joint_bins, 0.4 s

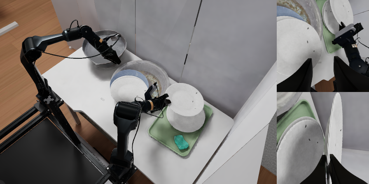R joints 25 103 -39 63 -50 -113, 412 -267 145, 84 -33 -43, 37 -25 90, 5. L joints -24 92 -86 -33 58 -11, 336 37 323, 26 -64 -72, -15 -77 63, 30. Camera -173 -561 1198, 42 37 -83, 66 -75 0

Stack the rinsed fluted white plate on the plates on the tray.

120 138 130 128 120 135 0 109 114 128 157 135 110 78
